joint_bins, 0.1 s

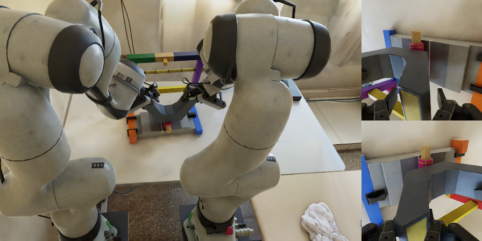R joints 0 -3 -9 -148 66 142 119, 479 -182 158, 30 54 -79, -6 83 55, 40. L joints 9 -1 -34 -147 -80 162 -139, 466 -23 159, 29 -48 -83, -6 85 -52, 66. Camera -317 -1 922, 66 -13 -74, -12 -99 7

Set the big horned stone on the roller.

128 128 128 128 128 128 128 2 128 128 128 128 128 128 128 191
